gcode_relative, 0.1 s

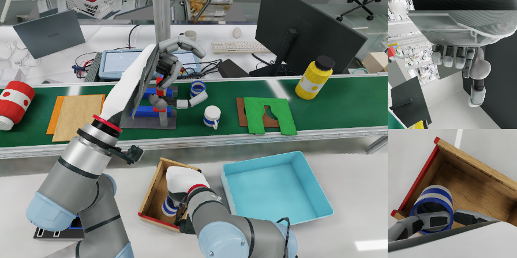R 411 32 108, -15 34 -93, 97 22 -7, 3, tips -25 110 199, -22 129 203, -33 93 138, -54 91 136, -77 93 132. L 515 -24 520, 3 -100 0, 86 3 50, 67, tips 5 85 205, 6 172 204, 21 107 130, 41 110 127, 63 116 119. Camera 182 11 825, 56 -6 -83, -4 -100 5

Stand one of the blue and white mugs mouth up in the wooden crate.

T1 G91 G1 X-2.1 Y1.9 Z-2.7 A-4.2 B-2.1 C1.9 S0.0
T2 G91 G1 X0.0 Y0.0 Z0.0 A0.0 B0.0 C0.0 S75.1
